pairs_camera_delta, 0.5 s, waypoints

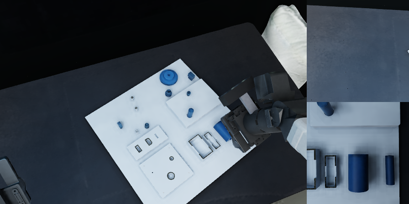R 245 102 705, -21 18 96, 81 -52 27, 53. L -298 181 520, -27 -28 92, 93 -34 17, 74. Camera 755, 1 -46 -89

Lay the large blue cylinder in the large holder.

R: position x=-28 y=-17 z=+52 rotation rx=+0.1 ry=+0.1 rz=+0.1 grip=+1 | L: position x=+0 y=+0 z=+0
